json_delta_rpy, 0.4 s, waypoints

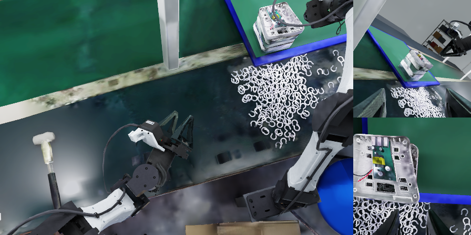R 439 -488 209, 41 3 -91, 6 -100 -1, 26. L 263 -79 186, 74 -67 4, -53 -55 64, 56. Camera 56 -10 1047, 24 -7 -97, -27 -96 0

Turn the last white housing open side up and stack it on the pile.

{"right": {"position": {"x": 0.6, "y": 0.3, "z": -0.2}, "rotation": {"roll": -0.3, "pitch": -0.1, "yaw": 0.0}}, "left": {"rotation": {"roll": -0.1, "pitch": 0.0, "yaw": 0.0}}}
